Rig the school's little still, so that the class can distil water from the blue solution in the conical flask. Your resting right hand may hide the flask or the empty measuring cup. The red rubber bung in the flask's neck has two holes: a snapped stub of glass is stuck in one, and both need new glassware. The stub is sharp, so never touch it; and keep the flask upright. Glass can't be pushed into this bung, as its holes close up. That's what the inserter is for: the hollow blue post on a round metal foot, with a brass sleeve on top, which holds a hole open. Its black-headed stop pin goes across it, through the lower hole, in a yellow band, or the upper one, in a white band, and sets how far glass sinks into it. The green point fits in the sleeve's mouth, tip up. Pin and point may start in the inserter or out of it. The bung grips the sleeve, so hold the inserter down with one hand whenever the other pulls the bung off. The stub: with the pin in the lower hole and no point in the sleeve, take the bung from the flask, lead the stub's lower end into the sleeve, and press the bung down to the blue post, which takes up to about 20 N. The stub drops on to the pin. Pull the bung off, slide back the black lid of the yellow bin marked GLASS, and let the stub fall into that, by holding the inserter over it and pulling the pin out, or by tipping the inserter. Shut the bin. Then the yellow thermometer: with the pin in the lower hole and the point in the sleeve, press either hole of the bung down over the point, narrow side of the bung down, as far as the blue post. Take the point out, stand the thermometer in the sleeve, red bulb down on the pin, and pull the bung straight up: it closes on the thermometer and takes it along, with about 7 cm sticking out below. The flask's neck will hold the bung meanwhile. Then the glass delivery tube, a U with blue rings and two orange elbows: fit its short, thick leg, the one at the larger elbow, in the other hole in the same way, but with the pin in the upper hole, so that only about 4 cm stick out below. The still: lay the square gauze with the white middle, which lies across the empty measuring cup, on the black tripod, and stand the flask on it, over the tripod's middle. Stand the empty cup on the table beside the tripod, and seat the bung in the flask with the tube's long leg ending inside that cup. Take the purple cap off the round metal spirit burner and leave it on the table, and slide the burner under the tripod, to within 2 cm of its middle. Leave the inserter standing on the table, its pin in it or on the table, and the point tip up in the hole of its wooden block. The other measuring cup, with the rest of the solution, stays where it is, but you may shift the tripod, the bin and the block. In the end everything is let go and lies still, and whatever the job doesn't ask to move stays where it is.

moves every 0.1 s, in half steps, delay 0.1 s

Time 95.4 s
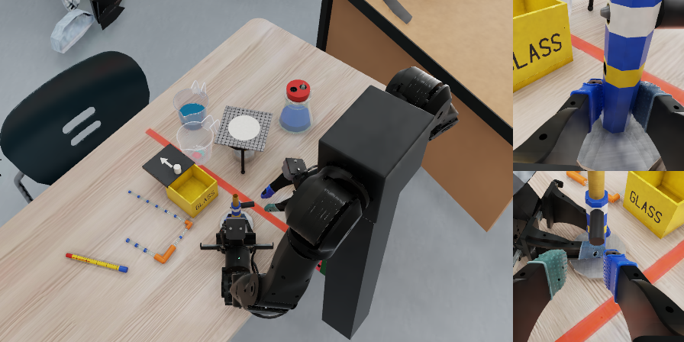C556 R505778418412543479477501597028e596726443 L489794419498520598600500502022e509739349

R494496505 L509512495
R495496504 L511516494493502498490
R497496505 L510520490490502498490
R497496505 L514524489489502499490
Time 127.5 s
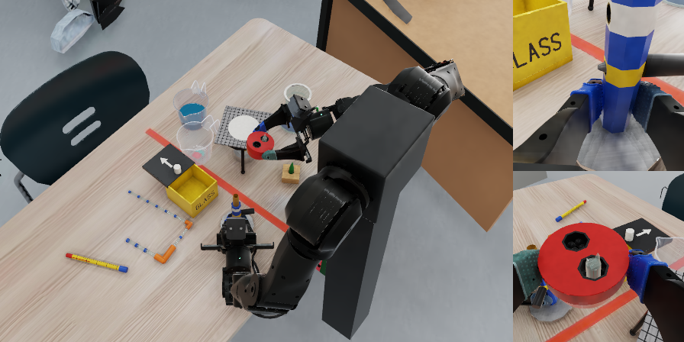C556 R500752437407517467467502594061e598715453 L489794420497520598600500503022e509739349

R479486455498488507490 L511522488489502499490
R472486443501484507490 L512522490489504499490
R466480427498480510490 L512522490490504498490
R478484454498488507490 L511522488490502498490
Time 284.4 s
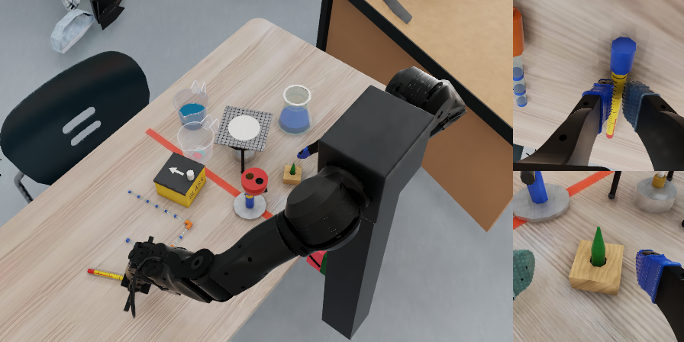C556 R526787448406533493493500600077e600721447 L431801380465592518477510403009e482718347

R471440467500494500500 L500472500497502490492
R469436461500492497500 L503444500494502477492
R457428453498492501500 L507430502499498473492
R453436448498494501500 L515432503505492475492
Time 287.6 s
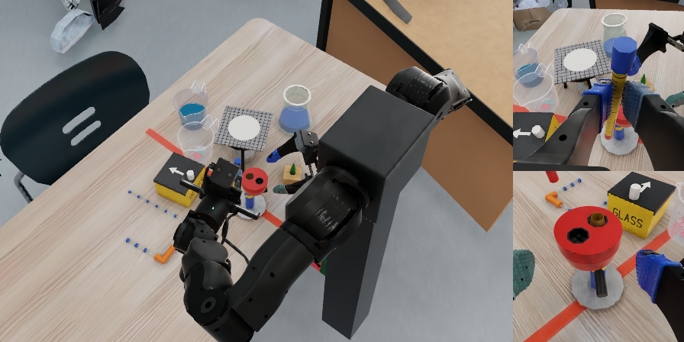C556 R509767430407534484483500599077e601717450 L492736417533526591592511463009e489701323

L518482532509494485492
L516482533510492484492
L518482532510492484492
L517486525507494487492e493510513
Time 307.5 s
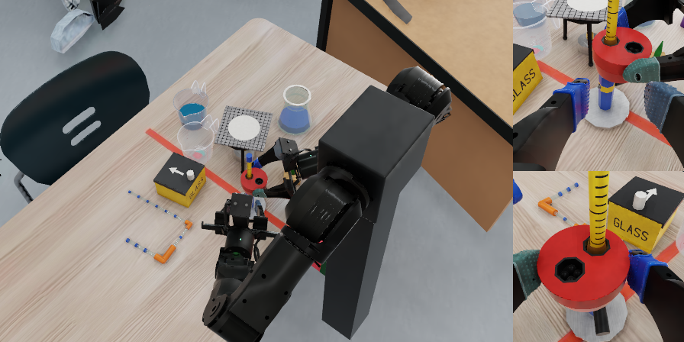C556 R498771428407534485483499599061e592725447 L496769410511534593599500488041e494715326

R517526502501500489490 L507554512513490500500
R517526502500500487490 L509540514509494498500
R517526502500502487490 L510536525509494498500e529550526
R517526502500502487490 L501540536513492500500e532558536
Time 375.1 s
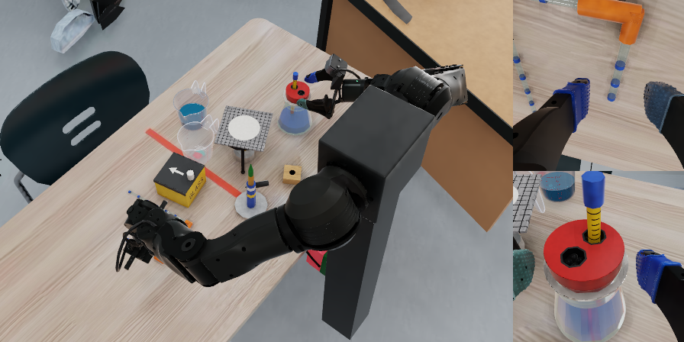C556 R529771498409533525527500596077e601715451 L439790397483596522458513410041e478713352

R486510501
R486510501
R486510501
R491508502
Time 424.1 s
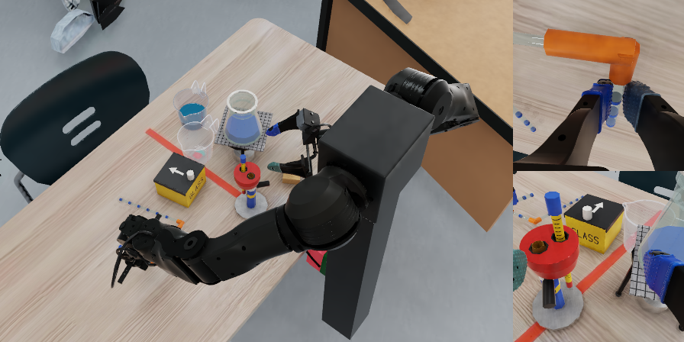C556 R507761441404528494493498600088e605720442 L437794391486596523459515410010e479715353

R481542448497478484500 L506470508510486487491
R496534473497488487500 L509466511511482486491
R507528492500498490500 L521462516515476477491
R510526497500500490500 L526460520518474475491
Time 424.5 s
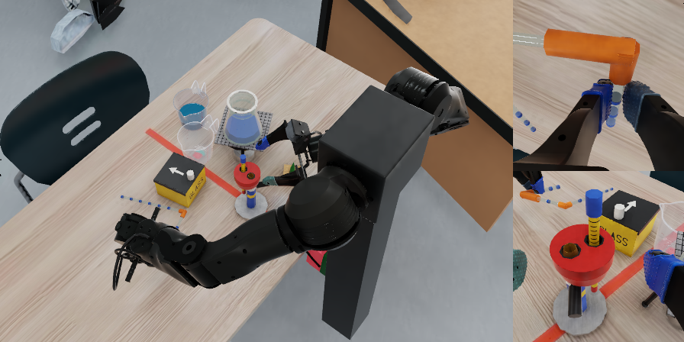C556 R503764435406530485483498599088e602723442 L443789395497595530473528408010e479713350

R511524494498500491500 L527462517517474476491
R512524496498500491500 L530464514517476476491
R512524496498500488500 L530464514517476476491
R512524496498500488500 L530466514515476475491e513506471
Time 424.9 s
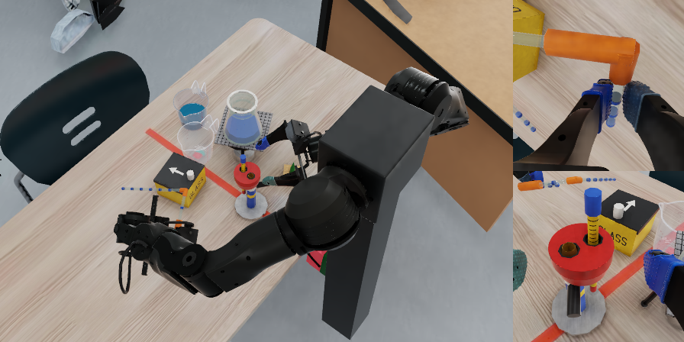C556 R503764435406531485484498599088e602723442 L450782399509591541495542409010e480713345

R512524496498500491500 L530466514515476475491e514508473
R512522496498500491500 L532466518518474475491
R512522496498500491500 L533466515515474475491
R512522496498500491500 L531466513514476476491
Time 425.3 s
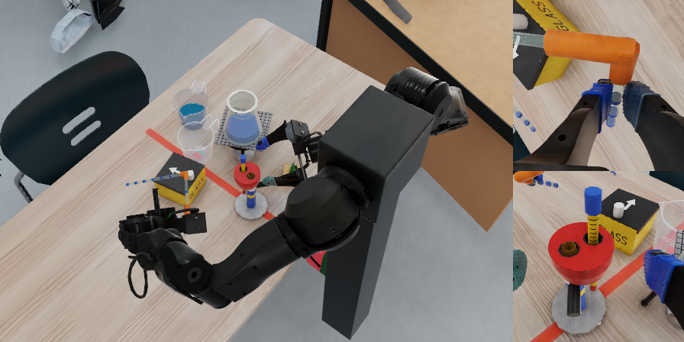C556 R503764435406531485484498599088e602723442 L458776404518582554520550416010e482714340

R512524496498500491500 L530466514515476477491
R512522496498500491500 L530468514515476475491
R512524496500500490500 L531468513515476475491
R512524496500500490500 L531468513515476475491
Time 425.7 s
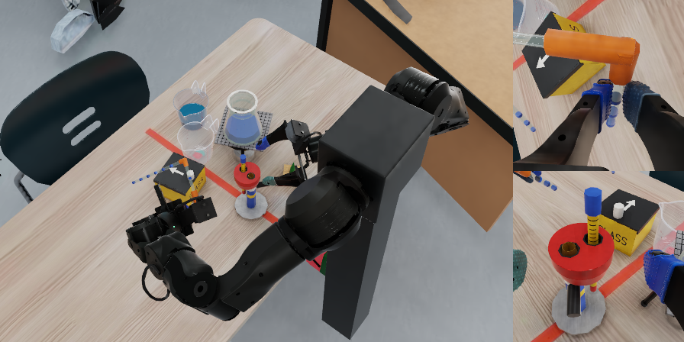C556 R503764435406530485484498599088e602723442 L465769408522571566543554427010e485714335

R512524496498500491500 L534468514515478475491
R512524496497500490500 L534470514514478476491e510484474
R512524496497500490500 L534468514514476476491e507480474
R512524496500500490500 L533470512513478474491
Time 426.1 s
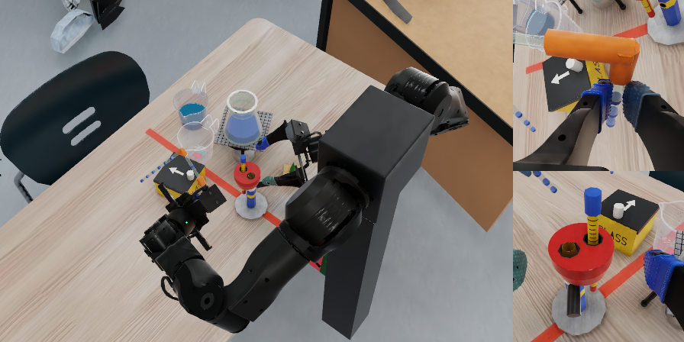C556 R503764435406530485484499599088e602723442 L472763412523559578564551443010e489714330

R512524496500500490500 L534470514514478476491
R512524496498500491500 L533468515515478477491
R512524496498500491500 L535468515515478475491
R512524496500500490500 L534468516515478475491
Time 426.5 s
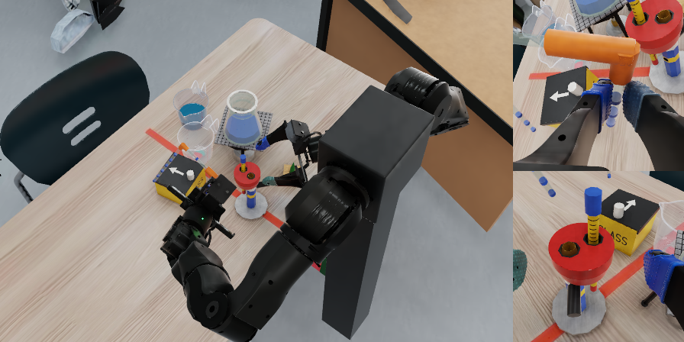C556 R503764435406530485484498599088e602723442 L480757416519545587581542460010e491713326

R512524496500500490500 L534468516515478475491
R512524496498500491500 L534468516515478475491
R512524496497500490500 L537470517515478475491
R512524496497500490500 L537468517515478475491
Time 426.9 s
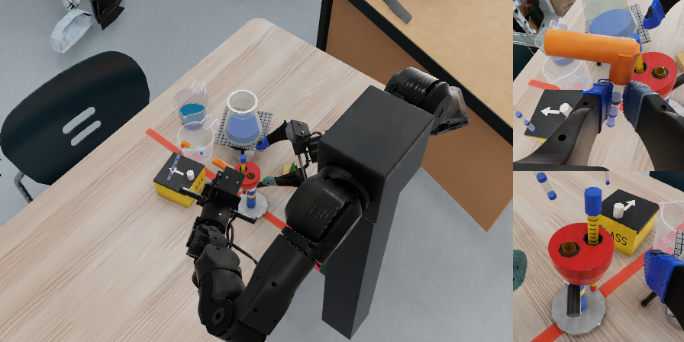C556 R503764435406530485484498599088e602723442 L486750420511532594593530479010e494713324

R512524496500500490500 L538468518516478472491e511504494
R512522496500500490500 L538466521517478473491
R512524496498500491500 L540468521515480475491
R512524496498500491500 L529480513509488482491
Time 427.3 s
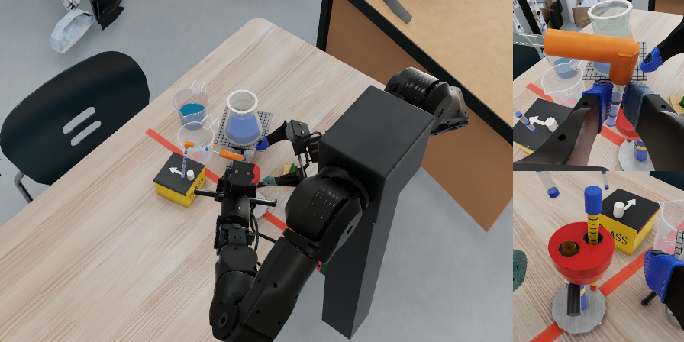C556 R503764435406530485483498599088e602723442 L492744423499521598599514498010e497715323

R512522496498500491500 L524484511510490484491
R512524496500500490500 L520484512510486484491
R512524496500500490500 L526482513512488483491
R511522494498500491500 L516496510507496489491
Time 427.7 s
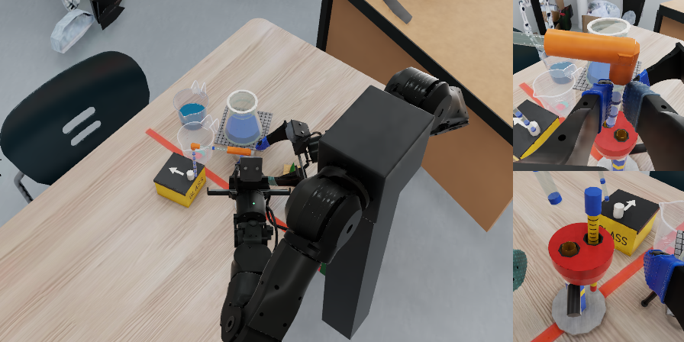C556 R503764435406530485483498599088e602723442 L497741425493515599600503506010e500718323

R512524496497500490500 L506508508
R512524496497500490500 L499512506502502499491
R512524496500500490500 L499512506
R512524496500500490500 L497512505503504500491
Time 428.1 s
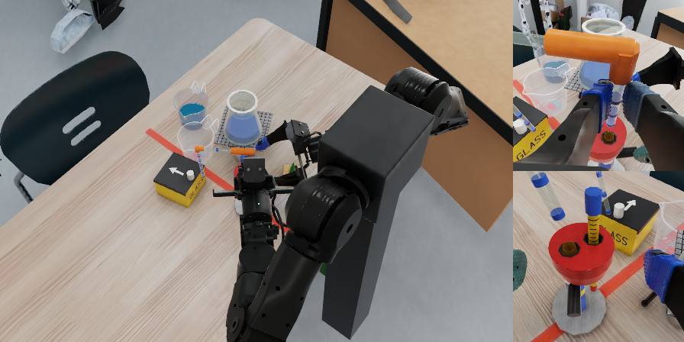C556 R503764435406530485483499599088e602723442 L498744426494515599600500506010e501721324

R512524496500500490500 L498510504
R512524496500500490500 L497504505
R512524496497500490500 L499498506
R512524496497500490500 L498496504
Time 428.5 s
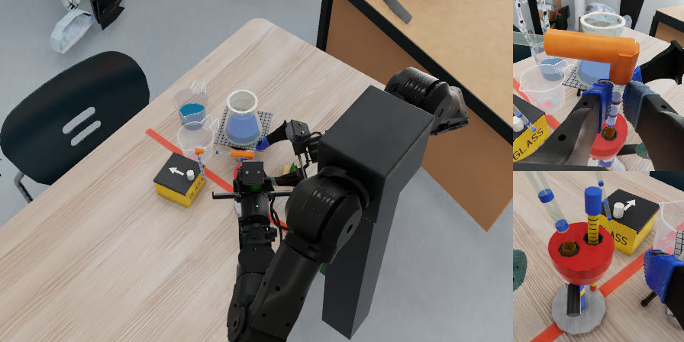C556 R503764435406530485483498599088e602723442 L498746426495514599600499505010e502721325

R512524496500500490500 L500496503
R512524496500500490500 L500496503
R512524496500500490500 L498496501
R512524496498500491500 L498496501
R512524496498500491500 L500496503
R511522494498500491500 L498496501
R512524496498500488500 L498496501
R512524496497500490500 L497496503
R512522496498500491500 L497496503
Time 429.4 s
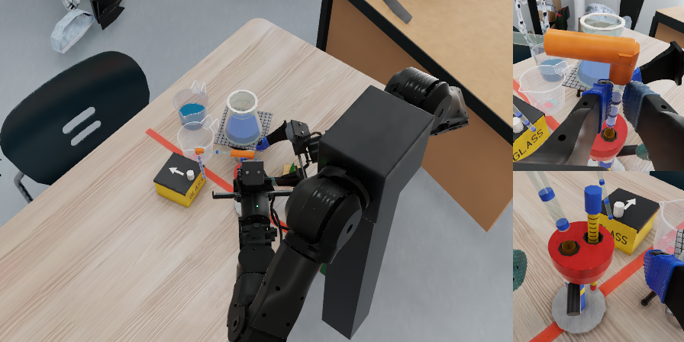C556 R503764435406531485483498599088e602723442 L498746426495514599600500505010e502722325

R512522496498500491500 L498496501
R512522496498500491500 L498496501
R512522496498500491500 L497496503
R512522496498500491500 L497496503
R512522496498500491500 L497496503
R512522496500500490500 L498496501
R510518497499500493500 L497496503
R506512498
R506510498
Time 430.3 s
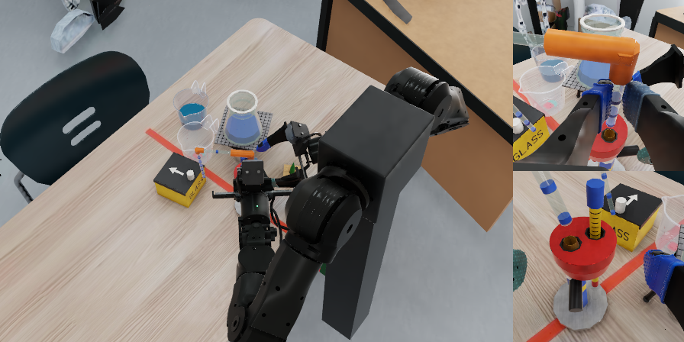C556 R503765435407532485483499599088e602723442 L498746427495514599600500505010e502722325

R506510498
R504510499
R506510498
R504508499
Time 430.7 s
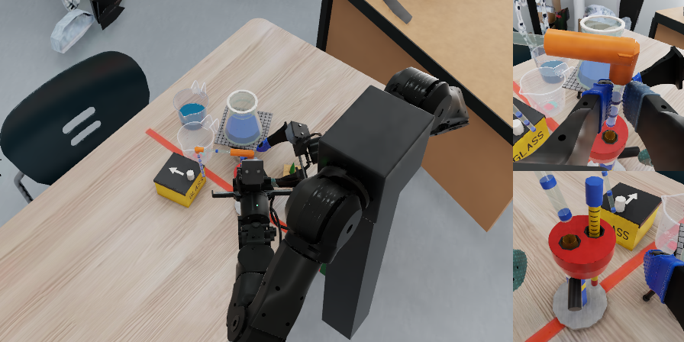C556 R503766435407532485483499599088e601723442 L498745427495514599600500505010e501722325

R503508497
R505508496
R490518490499500496489
R477524488499500496489
R474524487500500497493
R480522491
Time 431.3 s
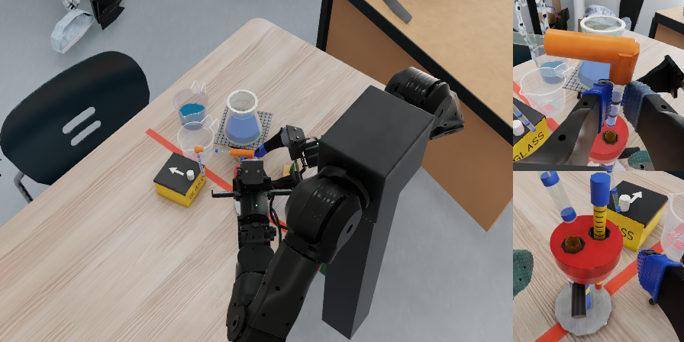C556 R500768433407532484483499599078e599726441 L498745427495514599600500505010e501722325

R492518493
R492514496
R489514499
R487514497
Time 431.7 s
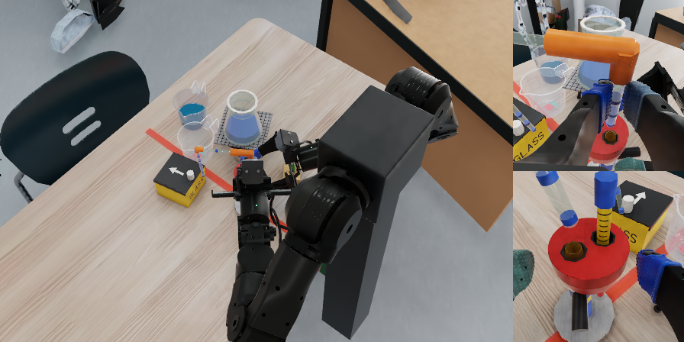C556 R497769432407532484483500599077e596728440 L498745427495514599600500505010e501722325

R490514498
R489514496
R489514496
R495512497
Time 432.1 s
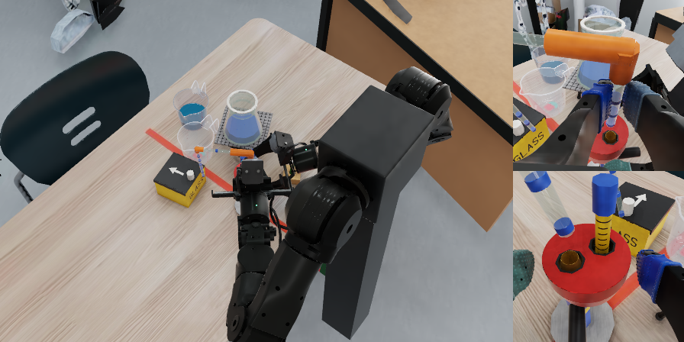C556 R494771432407532485484499599077e594730439 L498745427495514599600500505010e501722325

R500510497
R502508499
R502508499
R502508499
R502508499
R502508499
R502506499
R503506497
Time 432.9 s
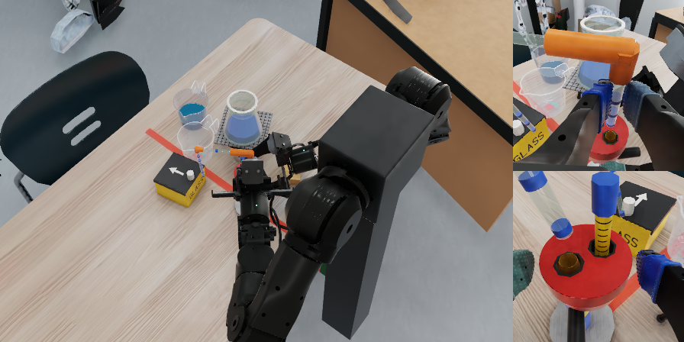C556 R494771432407533485484499599077e593730439 L498745427495514599600500505010e501722325

R502504499
R502504499
R502504499
R502504499
R502504499
R502504499
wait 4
R502500499499500498460
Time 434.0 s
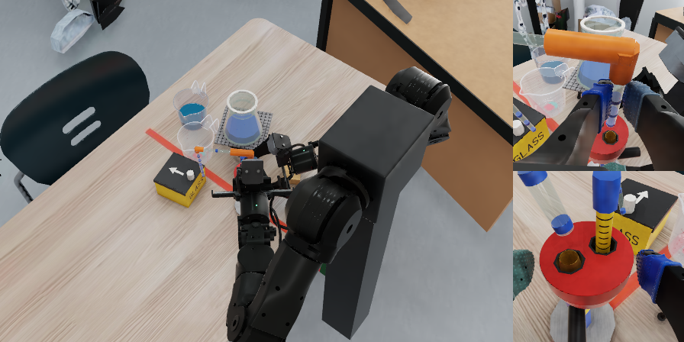C556 R494772432407534485484500599077e593730439 L498745427495514599600500505010e501722325

R500500500499500498460
R500500500500500500460
R500500500500500500460
R500498500500500500460
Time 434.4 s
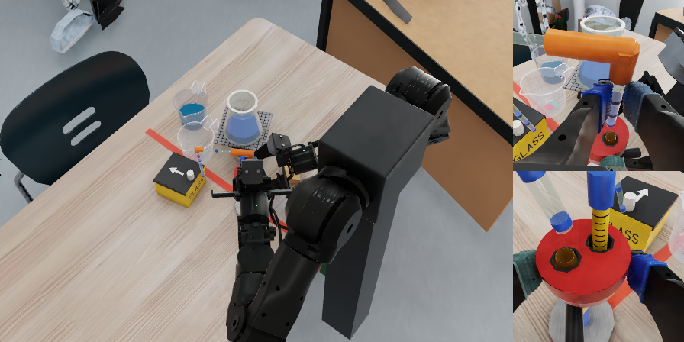C556 R494772432407535485484500599061e593730439 L498745427495514599600500505010e501722325

R500498500498500501460
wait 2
R504504499500500497490
R507510499
R509514498501500494490
R512518498499500493490
R513522500500500490490
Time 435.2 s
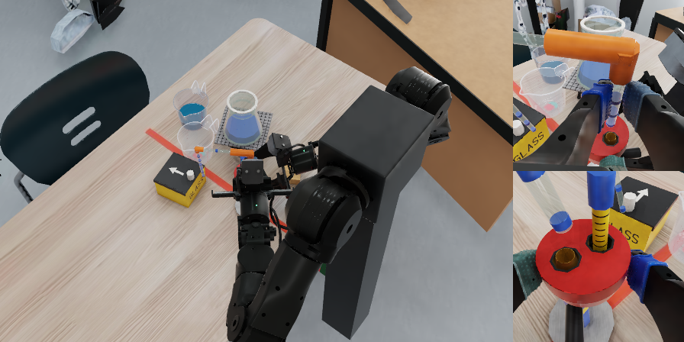C556 R494772432407534485484500599061e593730439 L498745427495514599600500505010e501722325

R514526499501500489490
R514526499501500489490
R514526499501500489490
R514524499501500489490
R514524499501500489490
R514524499501500489490
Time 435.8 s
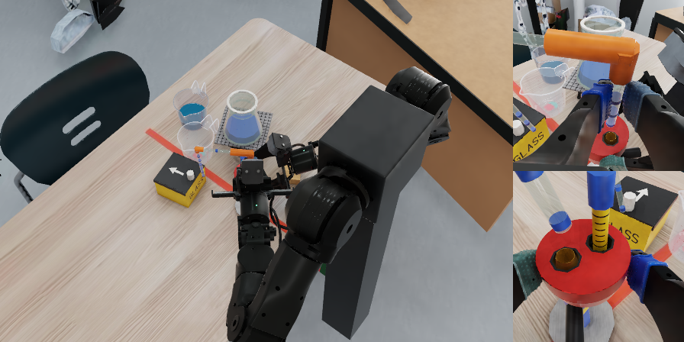C556 R494772432407534485484500599061e593730439 L498745427495514599600500505010e501722325

R514524499501500489490
R514526499501500489490
R514526499500500490490
R514524499500500490490 L503514500497504500491
R514526499501500489490 L503526503494506499491
R514526499501500489490 L503520503
R514524499501500489490 L503514503
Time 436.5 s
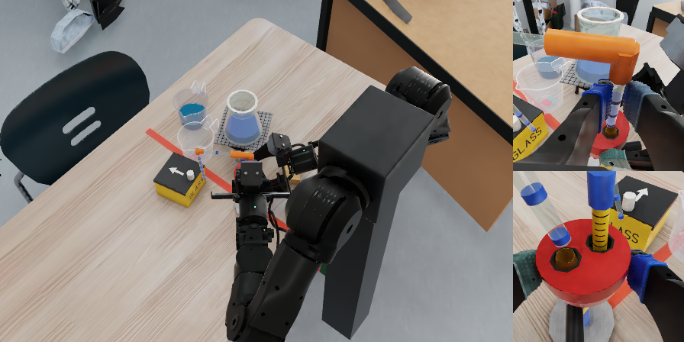C556 R494772432407535485484500599061e593730439 L497749427497516599600500503010e501722326

R516526497501500489490 L504514502
R514526499501500489490 L503518500499502498491
R514526499501500489490 L504516499
R514524499500500490490 L505514496497500500491
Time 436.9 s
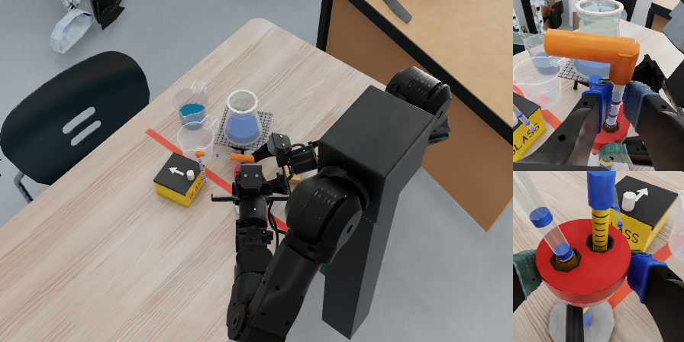C556 R494772432407535485484500599061e593730439 L498751427499516599600500501010e502723326

R514524499500500490490 L505514493494500499491
R514526499501500489490 L505512493
R514526499502500490490 L504514492
R514524499502500490490 L504518489494500499491
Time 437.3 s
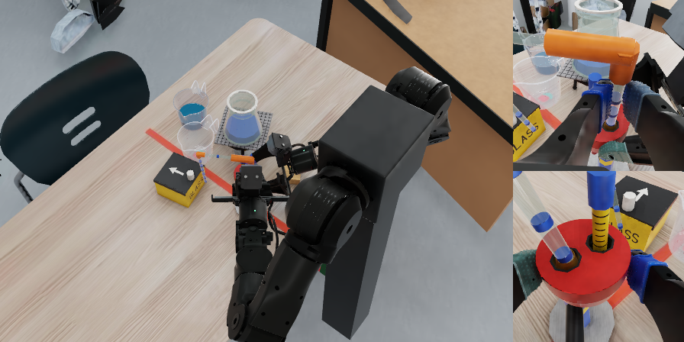C556 R494772432407535485484500599061e593730439 L498752427499516599600500501010e502723326

R514524499500500490490 L502518490494500499491
R514526499500500490490 L504516492493500498491
R514526499500500490490 L504516492493500498491
R514526499501500489490 L504516492494500499491
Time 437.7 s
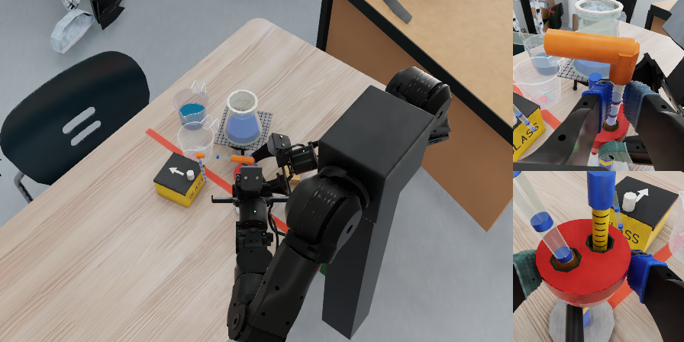C556 R494772432407534485484500599061e593730439 L498752426498515599600500502010e502723326

R514526499501500489490 L504516492493500501491
R514526499501500489490 L504516492492500499491
R514526499501500489490 L504516492493502498491
R514526499501500489490 L504516492493502498491
R514526499500500490490 L504516492494500499491
R514526499500500490490 L504516492494500499491
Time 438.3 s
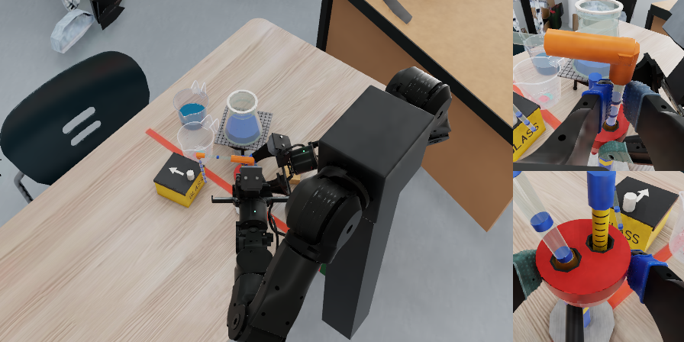C556 R494772432407534485484500599061e593730439 L498752426498515599600500502010e502723326

R516526500501500489490 L502516493493500498491
R516526500501500489490 L502516493492500499491
R514526499501500489490 L504516492493500501491
R514526499501500489490 L502516493494500499491
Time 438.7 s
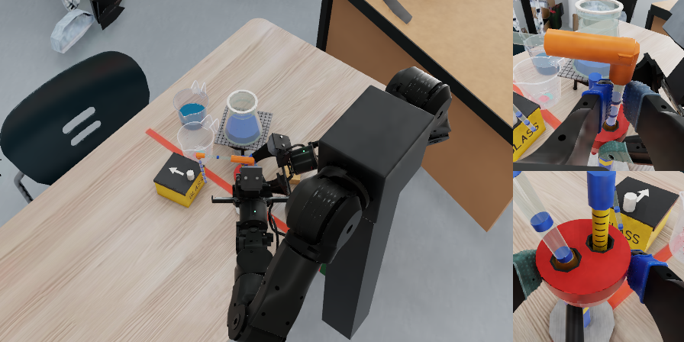C556 R494772432407534485483500599061e593730439 L498752426498515599600500502010e502723326

R514526499501500489490 L504516492493502498491
R516526500501500489490 L502516493493500498491
R516526500500500490490 L502516493493500501491
R514526499501500489490 L502516493493500501491
R516526500501500489490 L504516492493500498491
R516526500501500489490 L504516492493502498491
R516526500501500489490 L504516492493502498491
R516526500501500489490 L502516493493500501491
R516526500501500489490 L502516493493500501491
R516526500501500489490 L502516493493500498491
R516526500501500489490 L504516492493500498491
R516526500501500489490 L502514499487500500491
R516526500501500489490 L503514503480500501491
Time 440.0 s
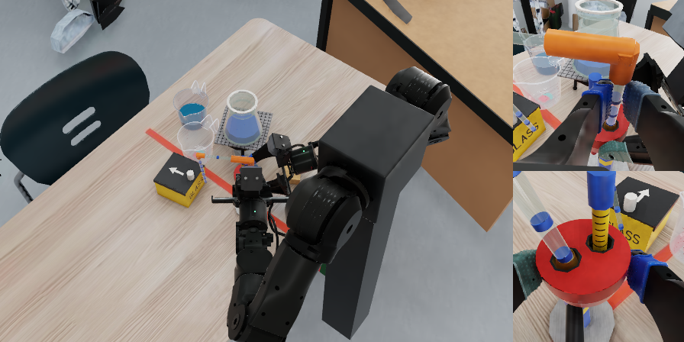C556 R494772432407534484483500599061e593730439 L498752427498517599600500502010e501723326

R516526500501500489490 L501512502484502500491
R514526499501500489490 L501508502484502500491
R516526500501500489490 L502508506482500499491
R516526500501500489490 L501508504486500499491
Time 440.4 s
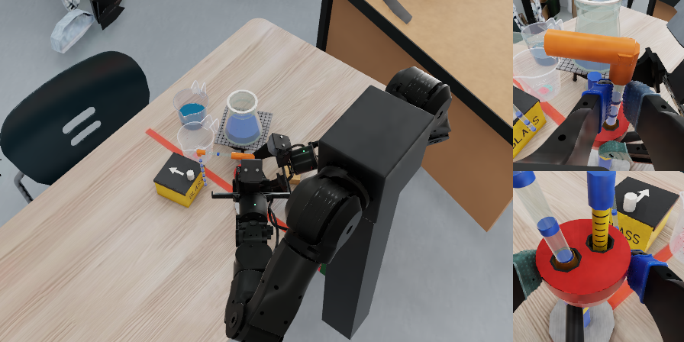C556 R494772432407534484483500599061e593730439 L498752428499527596600500501010e500723327

R514526499501500489490 L501506504486500499491
R516526500501500489490 L502506509482500499491
R516526500501500489490 L502506512479500499491
R516526500501500489490 L500504510482500499491
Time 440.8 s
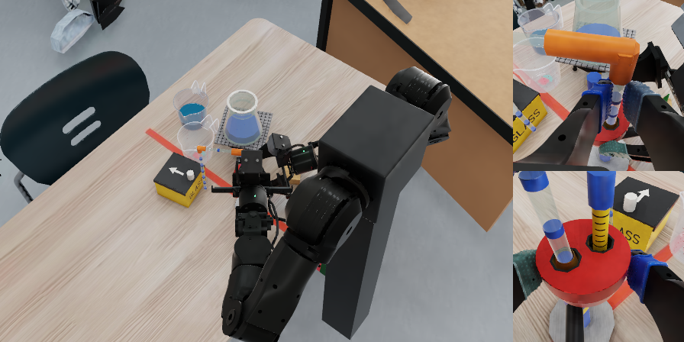C556 R494772432407534484483500599061e593730439 L498753430499537593600500501010e499723328

R516526500501500489490 L502508506492500499491
R516526500501500489490 L503514503
R514526499501500489490 L501518502
R514524499500500490490 L503518500
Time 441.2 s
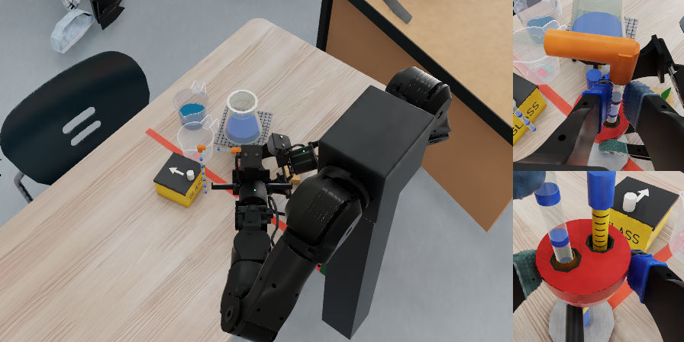C556 R494772432407534485484500599061e593730439 L498755431499541591600500501010e499724330

R514524499500500490490 L503518500
R514524499501500489490 L503518500
R514524499501500489490 L503514500
R514524499500500490490 L503514500
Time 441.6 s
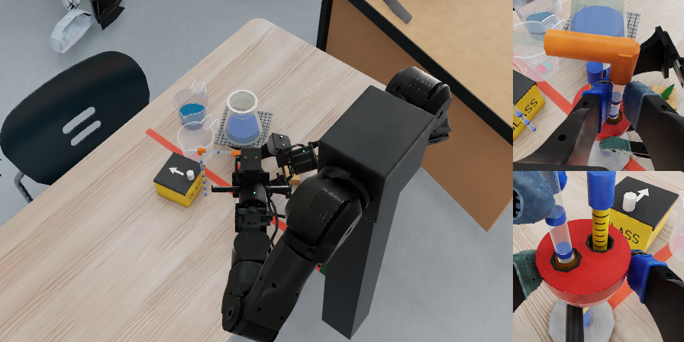C556 R494772432407534485484500599061e593730439 L498757431499541591600500501010e499725331

R514524499500500490490 L502516499
R514524499501500489490 L502518499
R514524499501500489490 L502514499
R514524499501500492490 L503508500
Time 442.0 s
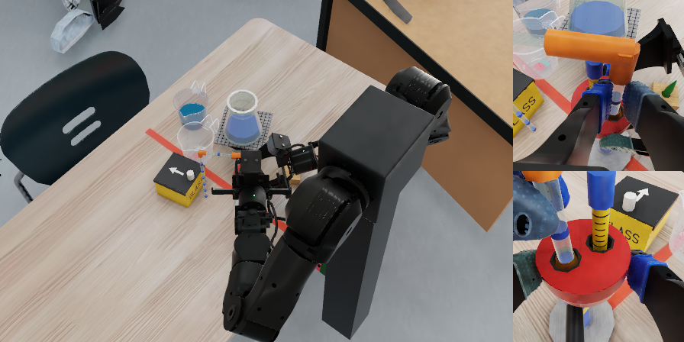C556 R494772432407535485484500599061e593730439 L498760431499541591600500501010e500726331

R514524499501500492490 L503504500
R514524499500500490490 L503504500
R514524499501500489490 L503504500
R514524499501500489490
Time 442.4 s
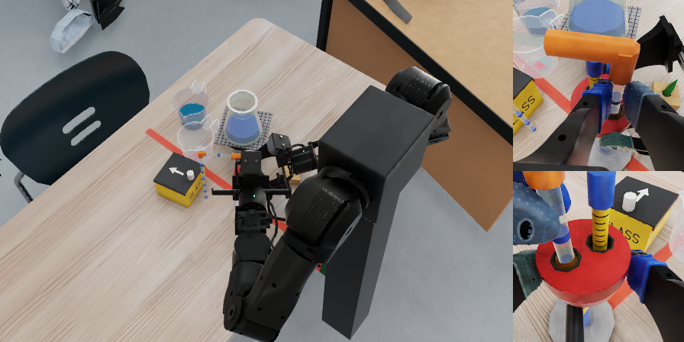C556 R494772432407534485484500599061e593730439 L498760431499541591600500501010e500726331

R514524499501500492490
R514524499501500492490
R514524499501500489490
R514524499501500489490
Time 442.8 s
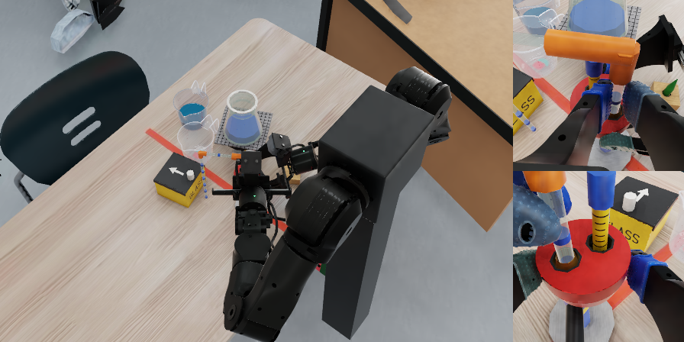C556 R494772432407534485484500599061e593730439 L498760431499541591600500501010e500726331

R514524499500500490490
R514524499501500492490
R514524499501500492490
R514524499501500492490 L500500500501500502515
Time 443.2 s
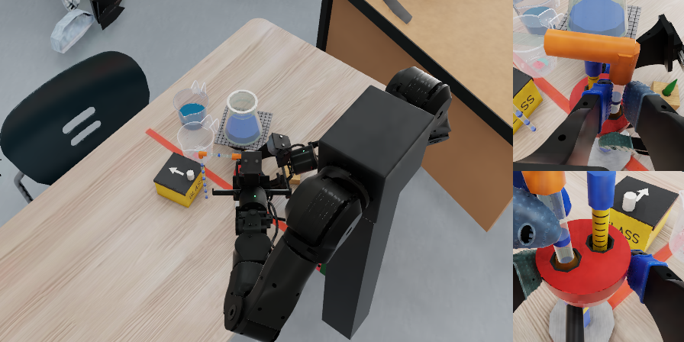C556 R494772432407534485484500599061e593730439 L498760431499541591600500501010e500726331

R514524499501500489490 L502500499501500502515
R514524499501500489490 L500500497502500499512
R514524499501500489490
R514524499501500492490 L498502468
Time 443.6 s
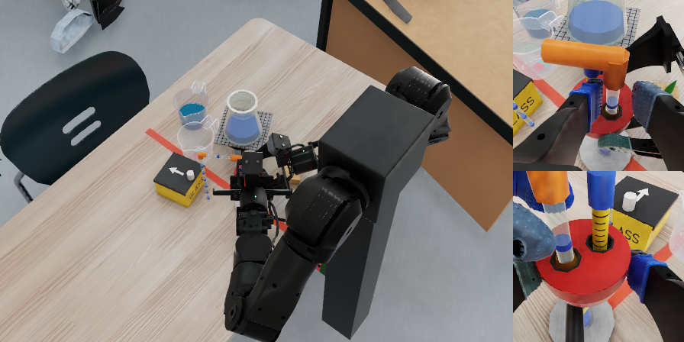C556 R494772432407535485484500599061e593730439 L498760431499540592600500501024e500725330

R514524499501500492490 L496504438
R514524499500500490490 L489522424498496501500
R514524499501500489490 L479534427501494502500
R514524499501500489490 L477540431501494502500
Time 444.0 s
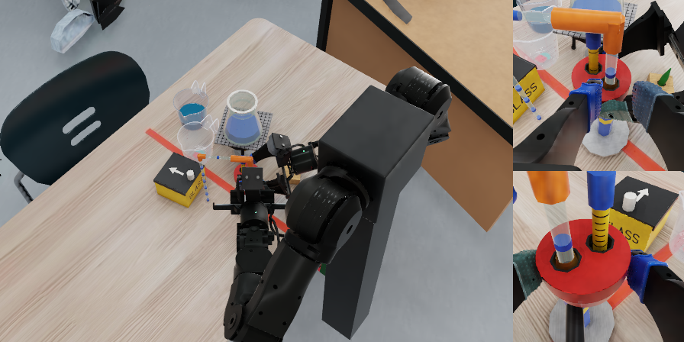C556 R494772432407534485484500599061e593730439 L498762420497536593600499503024e501721325

R514524499500500490490 L480556447504490502500
R514524499501500492490 L488570463510490502500
R514524499501500492490 L496554480507492499500
R514524499501500489490 L509552505505492496500
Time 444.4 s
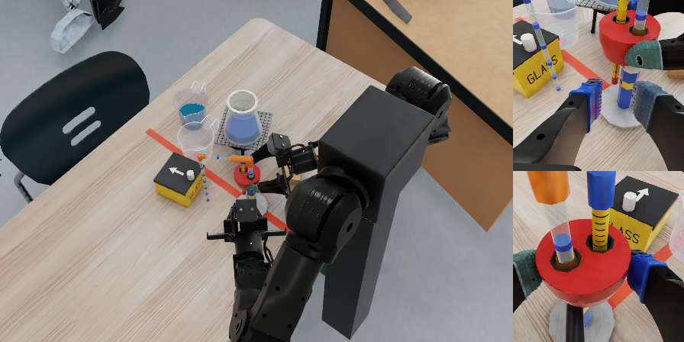C556 R494772432407534485484500599061e593730439 L494773412490531595600501510024e504723324

R514524499501500489490 L513554526510492500500
R514524499500500490490 L517562530510492500500
R514524499501500492490 L508534522507494499500
R514524499501500492490 L505524522504496499500
